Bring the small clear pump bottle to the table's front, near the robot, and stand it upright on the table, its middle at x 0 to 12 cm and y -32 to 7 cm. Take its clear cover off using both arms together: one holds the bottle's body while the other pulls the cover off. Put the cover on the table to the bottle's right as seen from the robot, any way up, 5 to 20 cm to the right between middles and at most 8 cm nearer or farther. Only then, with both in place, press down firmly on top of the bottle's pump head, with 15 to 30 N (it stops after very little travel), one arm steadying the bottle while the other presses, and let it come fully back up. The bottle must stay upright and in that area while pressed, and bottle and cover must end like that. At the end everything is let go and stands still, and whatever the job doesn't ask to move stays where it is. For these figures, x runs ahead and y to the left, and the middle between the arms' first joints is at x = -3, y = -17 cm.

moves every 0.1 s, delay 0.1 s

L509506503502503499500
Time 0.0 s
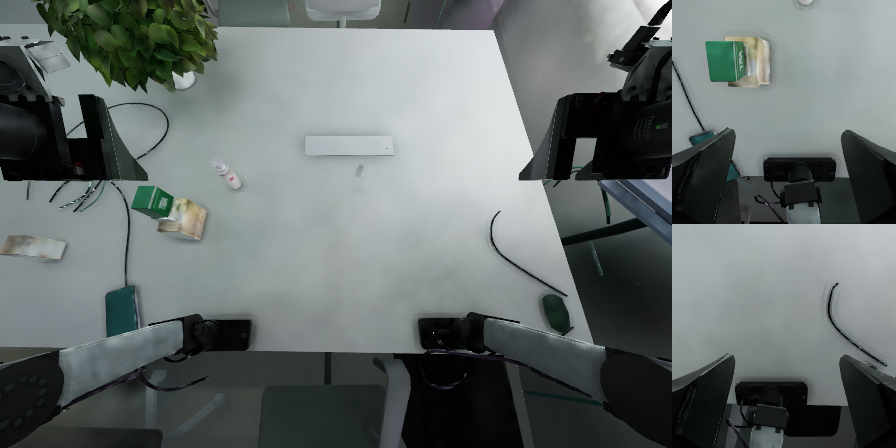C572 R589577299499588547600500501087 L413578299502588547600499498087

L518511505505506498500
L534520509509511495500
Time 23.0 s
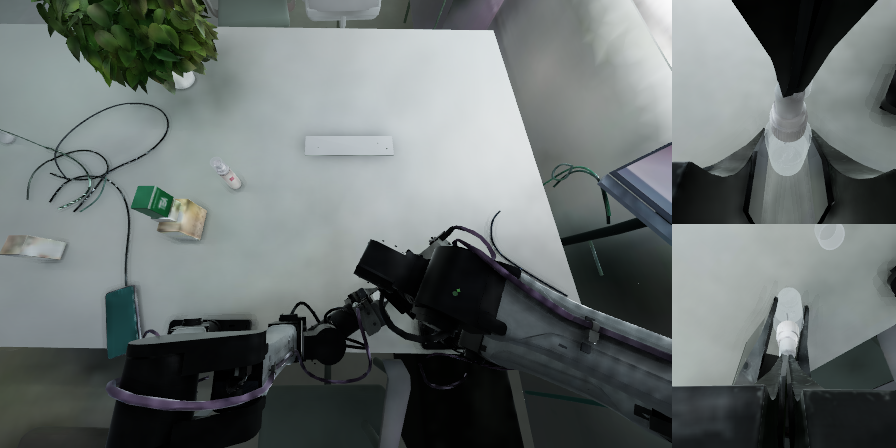C572 R533625253511598514571502430000 L533641253586515550550501413031

R505513499497500495500 L500502499
R505516499497500495500 L500502499
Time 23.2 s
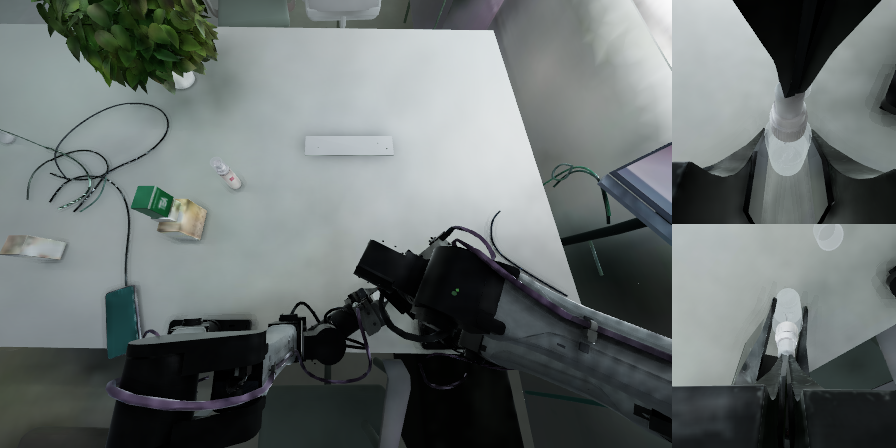C572 R533625253511598513571501430000 L533641253586515550550501413031

R507520498498500496500 L500503499
R508525497498500496500 L500503499
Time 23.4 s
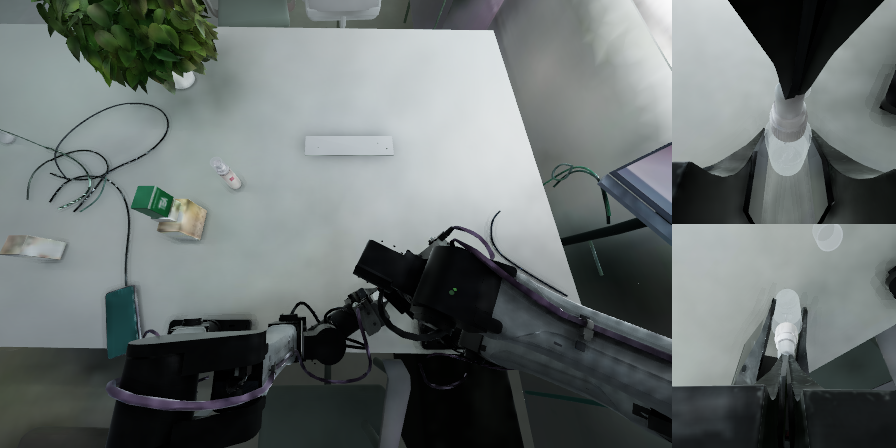C572 R533625253510598514571502430000 L533641253586515550550501413031

R509529497497500496500 L500502499
R509533497497500494500 L500502499
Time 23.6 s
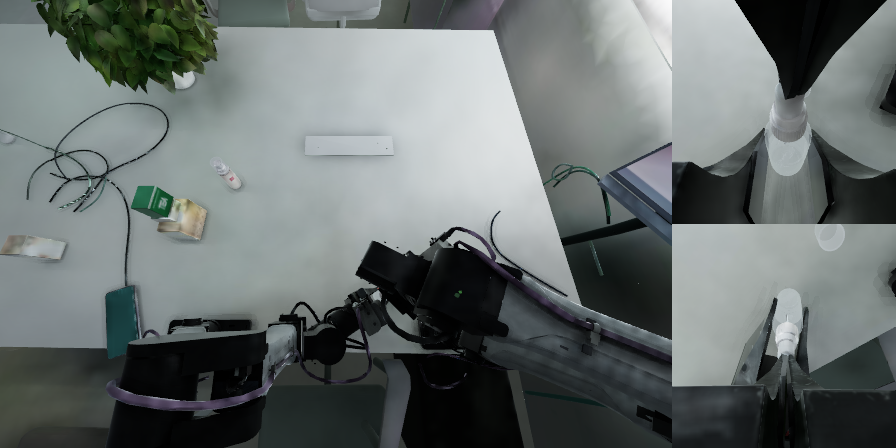C572 R533625253508599515571505430000 L533641253586515550550501413031

R509531497496500493500 L500502499
R509530496496500492500 L500502499
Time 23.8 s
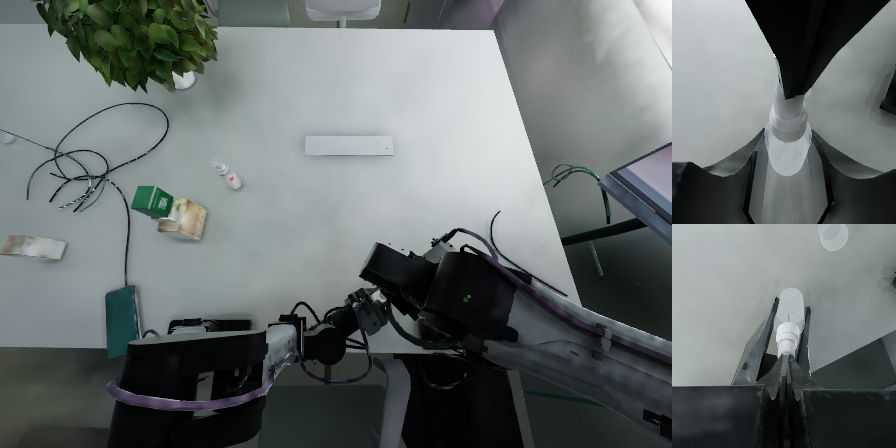C572 R533625253507599516571506430000 L533641253586515550550501413031

R510530496496500492500 L500502499
R511530496495500491500 L500502499
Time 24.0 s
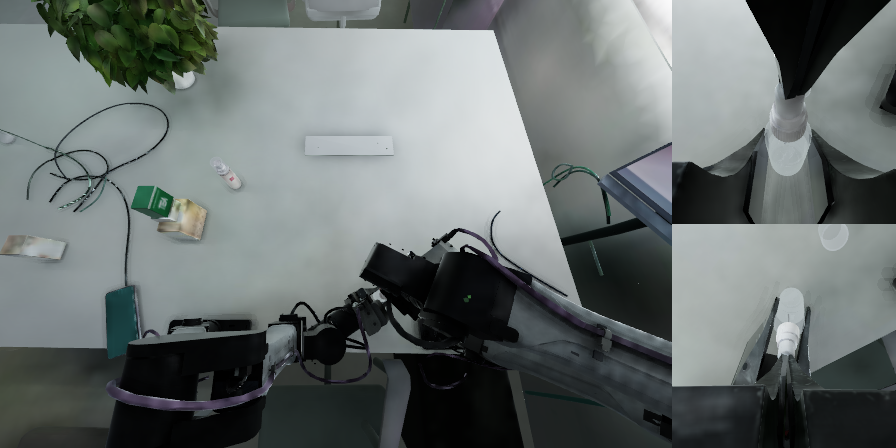C572 R533625253506599516571507430000 L533641253586515550550501413031

R509522498495500491500 L500502499
R506514499495500491500 L500502499
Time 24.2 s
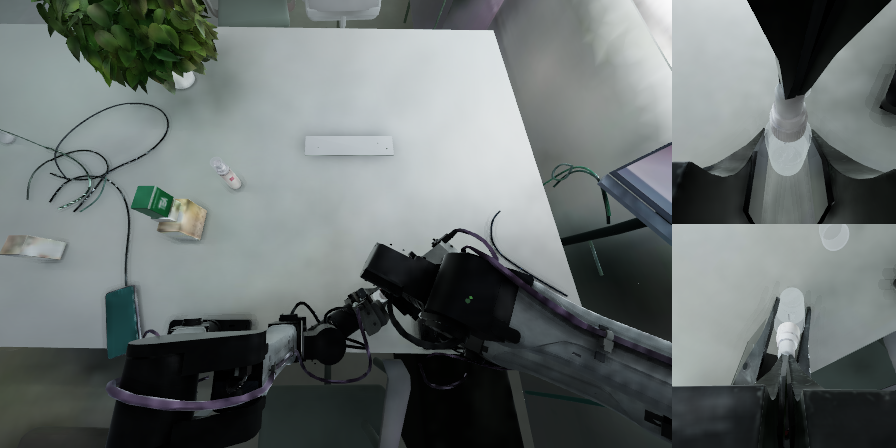C572 R533625253507599516571506430000 L533641253586515550550501413031

R505514499495500491500 L500502499
R506515498495500491500 L500502499
R506516498496500492500 L500502499
